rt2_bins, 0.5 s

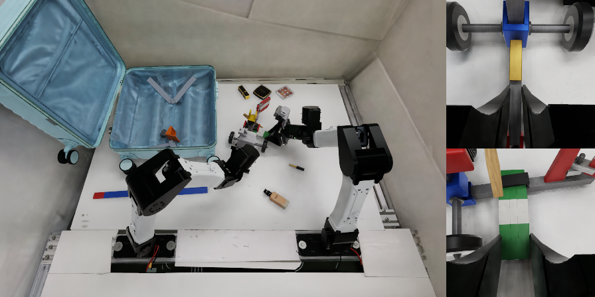R 433 -151 25, 40 82 -40, 90 -44 -2, 33. L 325 -35 27, 79 -27 -55, -33 -94 -1, 14. Camera -115 39 850, 51 0 -86, -1 -100 -1

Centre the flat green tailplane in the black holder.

0 131 128 131 118 131 137 255 128 128 128 128 128 128 255
